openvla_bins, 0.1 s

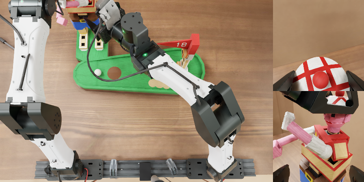R -131 -245 724, -73 -62 27, 67 -73 13, 70. L -188 -346 692, 24 -66 71, 96 26 -9, 59. Camera 907, -1 -28 -96

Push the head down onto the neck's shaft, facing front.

128 128 128 128 128 128 181 128 129 131 126 128 128 121
